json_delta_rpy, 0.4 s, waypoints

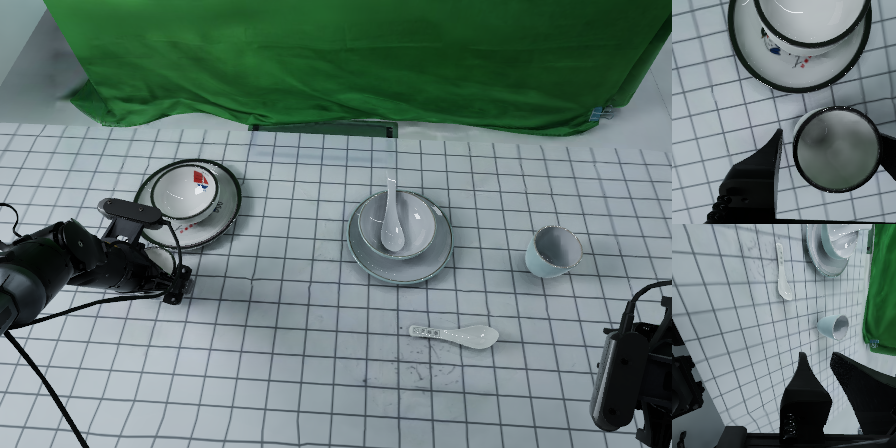R 231 -243 167, 48 11 -87, 87 -13 47, 34. L 322 357 53, 29 -6 -95, -21 -98 0, 98. Camera 85 63 676, 49 4 -87, 8 -100 0

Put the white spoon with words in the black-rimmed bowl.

{"right": {"position": {"x": 0.2, "y": 0.1, "z": -0.2}, "grip": 0.35}, "left": {"position": {"x": -4.6, "y": -1.4, "z": 37.9}, "rotation": {"roll": -0.1, "pitch": 0.1, "yaw": -0.4}, "grip": 0.96}}
